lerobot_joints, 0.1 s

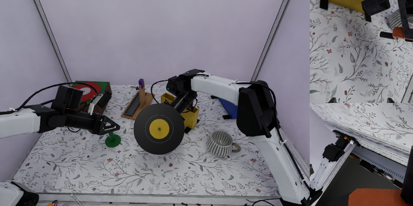R joints 39 137 125 -79 -63 49, 270 6 159, -58 69 -43, -43 -71 -56, 20. L joints -25 73 42 -12 36 -6, 268 169 164, 28 -78 -56, -65 -59 48, 49. Camera -166 -6 654, 76 3 -65, 3 -100 -2
{"right_j1.pos": 38.6, "right_j2.pos": 137.0, "right_j3.pos": 125.0, "right_j4.pos": -79.0, "right_j5.pos": -63.2, "right_j6.pos": 48.6, "right_grip.pos": 21, "left_j1.pos": -24.9, "left_j2.pos": 72.8, "left_j3.pos": 42.4, "left_j4.pos": -12.3, "left_j5.pos": 36.0, "left_j6.pos": -6.1, "left_grip.pos": 51}

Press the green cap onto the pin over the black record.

{"right_j1.pos": 38.6, "right_j2.pos": 137.0, "right_j3.pos": 125.0, "right_j4.pos": -79.0, "right_j5.pos": -63.2, "right_j6.pos": 48.6, "right_grip.pos": 0, "left_j1.pos": -26.5, "left_j2.pos": 80.7, "left_j3.pos": 53.6, "left_j4.pos": -33.3, "left_j5.pos": 16.1, "left_j6.pos": 4.5, "left_grip.pos": 57}
